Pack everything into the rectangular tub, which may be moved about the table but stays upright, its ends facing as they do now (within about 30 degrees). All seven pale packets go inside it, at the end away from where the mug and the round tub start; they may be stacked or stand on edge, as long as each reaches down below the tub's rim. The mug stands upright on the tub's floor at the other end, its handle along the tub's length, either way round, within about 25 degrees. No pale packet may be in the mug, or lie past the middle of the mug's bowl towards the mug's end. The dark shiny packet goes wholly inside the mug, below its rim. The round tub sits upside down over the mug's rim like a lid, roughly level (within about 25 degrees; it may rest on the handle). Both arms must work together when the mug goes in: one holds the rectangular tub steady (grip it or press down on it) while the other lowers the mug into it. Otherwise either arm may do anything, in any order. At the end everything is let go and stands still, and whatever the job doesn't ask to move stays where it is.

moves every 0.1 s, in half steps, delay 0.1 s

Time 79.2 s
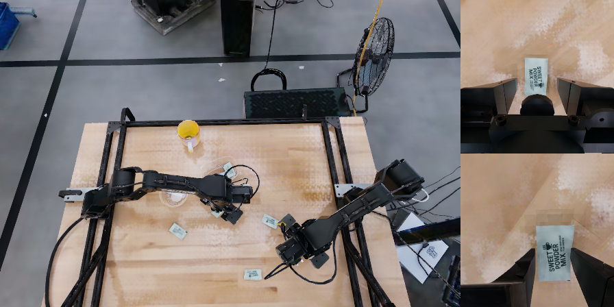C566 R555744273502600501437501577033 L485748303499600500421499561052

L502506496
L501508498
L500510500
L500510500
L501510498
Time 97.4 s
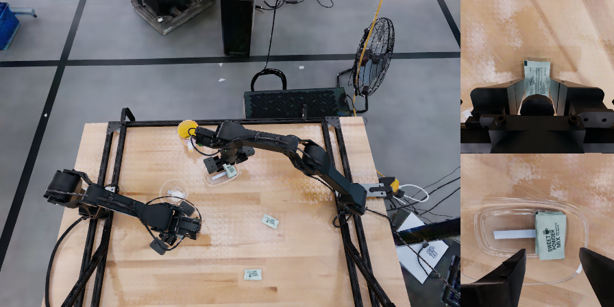C566 R496736341501600499591499542051 L449748283500600500445500417031

R500496500 L500490500
R500496500 L501490498
R500496500 L501490498
R500498500 L501490498
R500496500 L500490500
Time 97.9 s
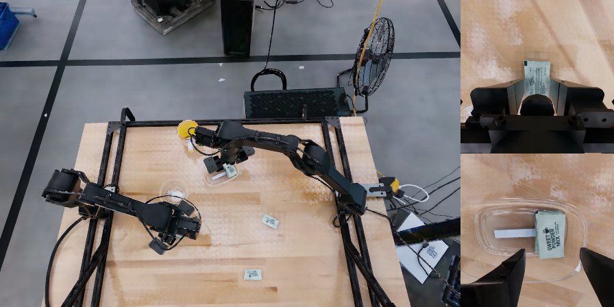C566 R496736341501600499591499542051 L449745283500600500445500417031

R500496500 L500490500
R500496500 L500494500
hold
hold
hold
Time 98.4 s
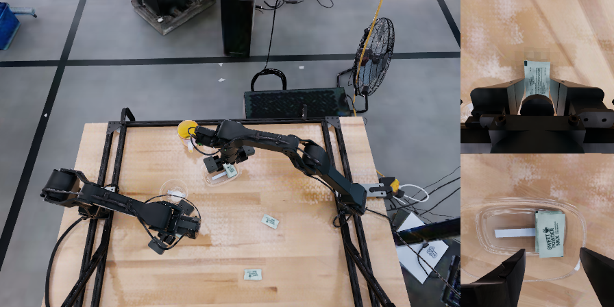C566 R496735341501600499591499542052 L448744283499600500445500416031

hold
R500500496
R502500479500494500500
R508500455500488500500
R514500435500480500500
R525504418500476500500
R535506408500474500500
R546510400500470500500
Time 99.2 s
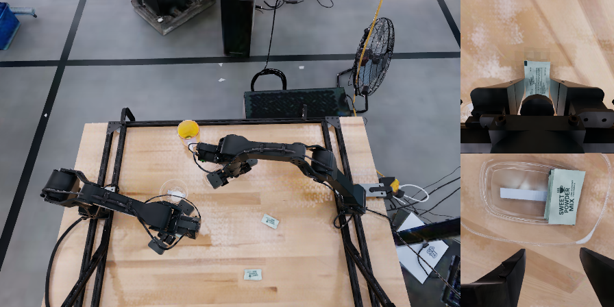C566 R501736324502600499582499557052 L448744283499600500445500416031

R559514400498468499500
R569518403498468499500
R579520410500468500500
R582522421500468500500
R583524433500470500500
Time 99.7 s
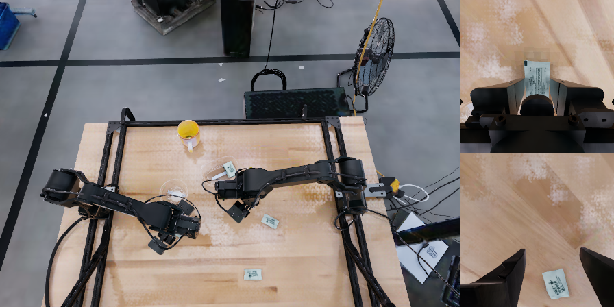C566 R518739301502600499563500577052 L448744283499600500445500416031

R575524447500476500500
R566520460500480500500
R551516472500484500500
R531510485500490500500
R512504495
